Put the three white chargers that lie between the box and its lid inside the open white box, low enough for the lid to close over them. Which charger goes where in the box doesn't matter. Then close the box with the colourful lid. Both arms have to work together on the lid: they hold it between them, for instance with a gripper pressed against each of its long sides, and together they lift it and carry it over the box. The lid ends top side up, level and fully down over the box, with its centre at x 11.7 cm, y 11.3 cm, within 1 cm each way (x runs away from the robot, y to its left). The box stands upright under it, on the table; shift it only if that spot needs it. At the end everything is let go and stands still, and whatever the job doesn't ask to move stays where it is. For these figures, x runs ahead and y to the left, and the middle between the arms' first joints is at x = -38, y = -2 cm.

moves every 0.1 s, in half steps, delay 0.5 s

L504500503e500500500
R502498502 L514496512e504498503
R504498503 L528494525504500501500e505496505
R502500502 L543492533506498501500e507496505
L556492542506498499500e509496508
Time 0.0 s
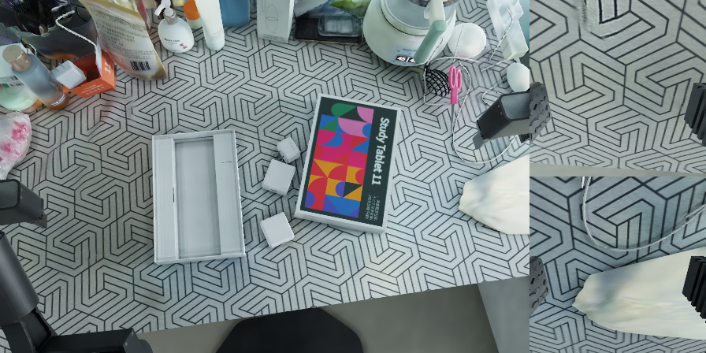C572 R608688326500600500599500515080e626668261 L392688287497600497599504516080e431665231

L571494546506500499500e509494508
L585494548506500499500e511494508
L600494547506500499500e513494510
L612494545506498499500e514492510
L621496538505498497500e516492511
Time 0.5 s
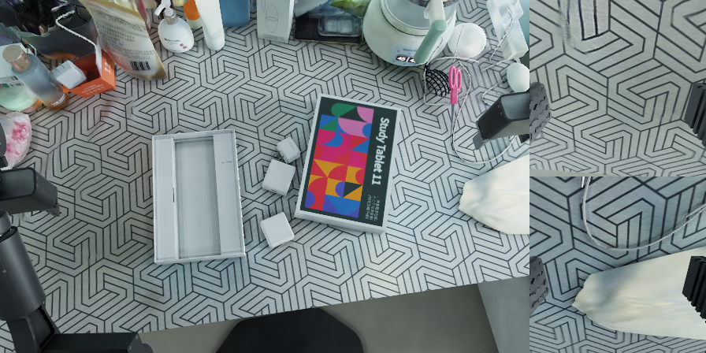C572 R608688326500600500599500515080e626668260 L401688295496600500598504518080e431665231

L629496527505498497500e516492511
L633498518503498496500e519492509
L637502506503496496500e520490511
L638502496502496498500e521492509
L634506484498496498500e521490509
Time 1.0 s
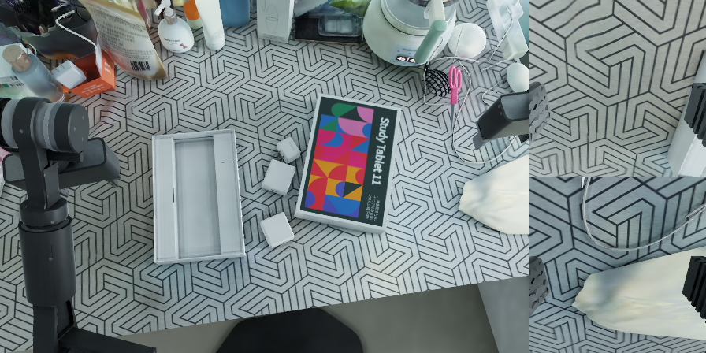C572 R608688326500600500599500515080e626668260 L429688307498600505598501522080e434664233

L628508474498496498500e521490509
L617508467498496500500e521492508
L608510461498494500500e521492508
L598510457498494500500e519492505
L584510457498496502500e519492505
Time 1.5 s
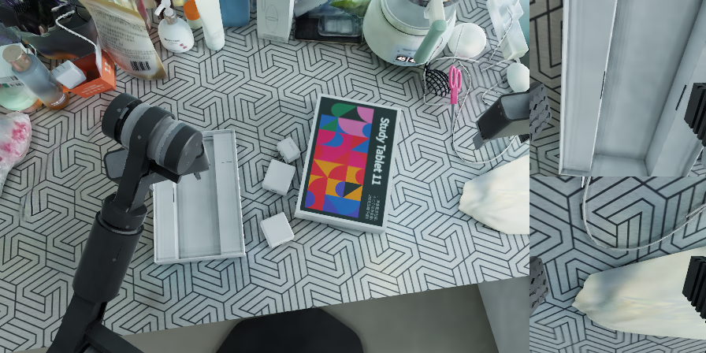C572 R608688326500600500599500515080e626668260 L470691306501600505596498529080e439662235

L572510459500496502500e517492505
L559508463500496502500e513494504
L545504471498498502500e513494504
L532500481500498500500e512494504
L518496491e506496501
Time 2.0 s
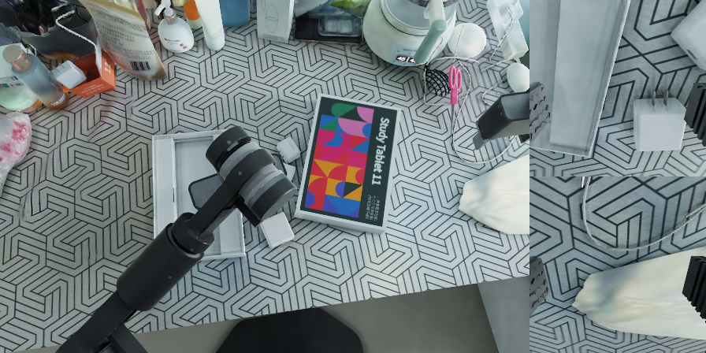C572 R608688326500600500599500515080e626668260 L494696295501600502594499535080e443661236

L506494499e504496503
L503492505
L501492504
L501492504
L501492506
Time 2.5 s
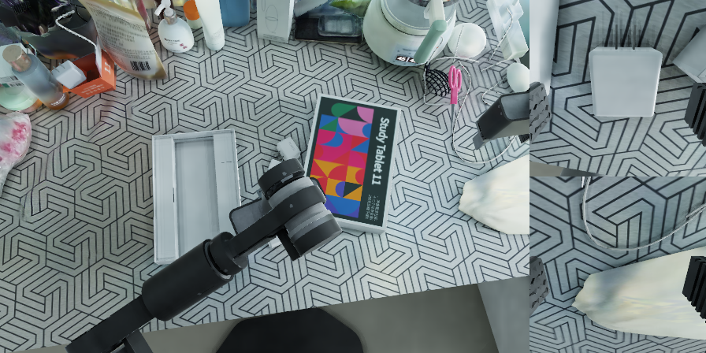C572 R608688326500600500599500515080e626668260 L505699287499600500592501539080e445660237

L501492506
L502496502
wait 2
L502502500500500500482
L502504500500500500482
L502506498500500500494
L502508498
L500512500e491498507
L500514500e487498508
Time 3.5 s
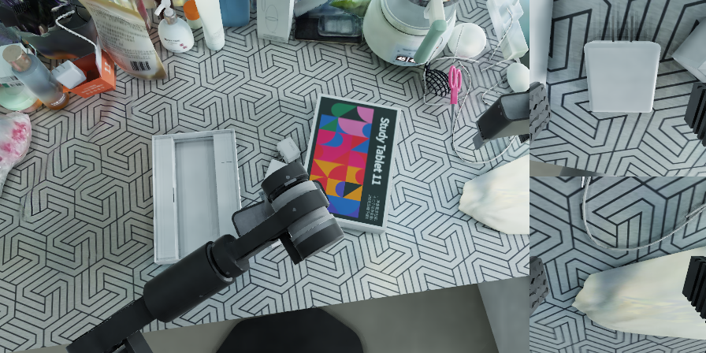C572 R608688326500600500599500515080e626668260 L505699287500600500592500538068e446660237

L496516501
L498516500
L498516498
L500516500
L500514500
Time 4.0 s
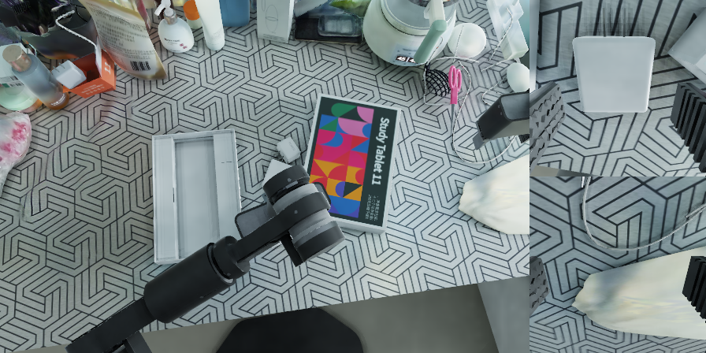C572 R608688326500600500599500515080e626668260 L507701286501600500592499538063e445660237

L498510500
L498510500
L500510500
L500512498
L500512498
